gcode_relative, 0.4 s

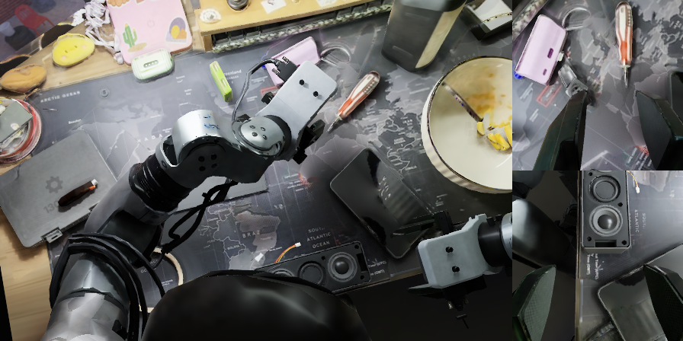R 150 -169 98, -23 60 -76, 93 36 0, 63. L 325 -27 86, 52 -41 -75, -59 -81 3, 37. Camera 120 16 727, 19 2 -98, 13 -99 0

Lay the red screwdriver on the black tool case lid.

T1 G91 G1 X0.0 Y0.0 Z0.0 A0.0 B0.0 C0.0 S63.3
T2 G91 G1 X16.4 Y-28.3 Z-2.3 A-0.5 B-1.1 C1.9 S37.6
